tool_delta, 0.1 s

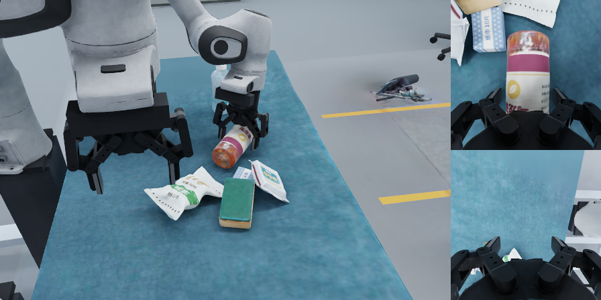R -116 342 364, -2 100 -2, -98 -2 -22, 85. L 33 618 808, -12 96 -24, -90 0 45, 85. Camera 642, 0 62 78, 100 0 0

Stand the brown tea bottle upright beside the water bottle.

L501501499500499500496
